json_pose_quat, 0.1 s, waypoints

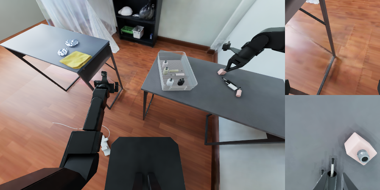R 604 -465 69, 1 1 -100, 60 -80 0, 15. L 610 259 -72, 85 7 -52, 1 -99 -13, 99. Base. Camera 218 25 439, 50 0 -87, 0 -100 1
{"right": {"position": [0.604, -0.465, 0.069], "rotation": [0.003, -0.949, -0.316, -0.006], "gripper": 0.015}, "left": {"position": [0.610, 0.259, -0.072], "rotation": [0.057, -0.870, 0.028, -0.488], "gripper": 0.099}, "base": [0.000, 0.000, 0.000]}

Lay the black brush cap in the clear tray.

{"right": {"position": [0.602, -0.469, 0.066], "rotation": [0.001, -0.947, -0.321, -0.003], "gripper": 0.016}, "base": [0.000, 0.000, -0.001]}
